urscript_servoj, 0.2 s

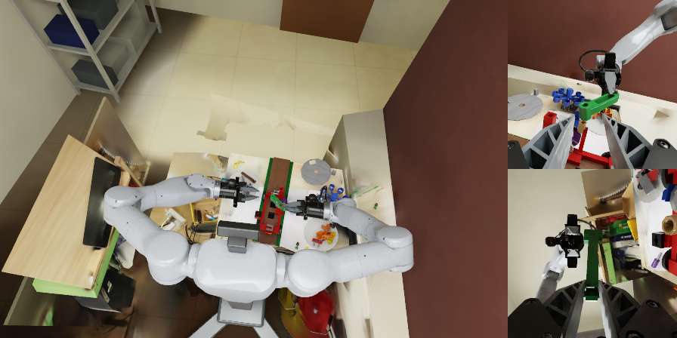R joints -1 -19 -49 -92 125 47 59, 305 -155 206, 2 99 -13, -21 -12 -97, 12. L joints 22 -35 17 -100 -76 -18 -36, 342 -30 216, 5 -99 -12, -97 -8 22, 29. Camera -155 -47 1355, 48 3 -88, 10 -99 2
servoj([-0.0130, -0.3328, -0.8510, -1.6098, 2.1824, 0.8239, 1.0271]) # right
rq_move(218) # right
servoj([0.3864, -0.6176, 0.2916, -1.7436, -1.3212, -0.3181, -0.6289]) # left
rq_move(165) # left

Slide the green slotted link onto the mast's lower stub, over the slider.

servoj([0.0647, -0.3373, -0.9178, -1.6387, 2.2215, 0.8069, 0.9561]) # right
rq_move(255) # right
servoj([0.3764, -0.5603, 0.2990, -1.7943, -1.3299, -0.2850, -0.6147]) # left
rq_move(163) # left
